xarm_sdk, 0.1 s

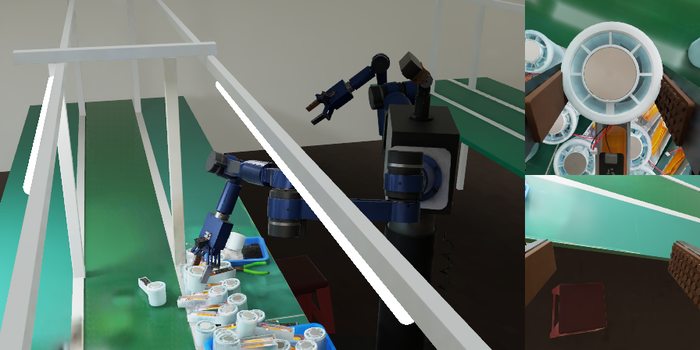R 324 -502 408, 77 2 -63, 31 -88 35, 75. L 575 292 150, 32 31 -89, 69 -72 0, 53. Base. Camera 150 1874 1104, 14 -92 -37, -99 -15 0
right.set_servo_cartesian([323.7, -501.9, 408.2, 151.0, -43.5, 40.5])
right.set_gripper_position(844)
left.set_servo_cartesian([574.8, 292.2, 150.5, 179.9, -26.6, 44.0])
left.set_gripper_position(601)
base.move(0.0, 0.0, 0.0)

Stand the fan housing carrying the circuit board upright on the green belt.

right.set_servo_cartesian([323.7, -501.8, 408.2, 151.0, -43.5, 40.4])
left.set_servo_cartesian([614.3, 327.7, 150.9, 179.9, -26.7, 37.5])
left.set_gripper_position(491)
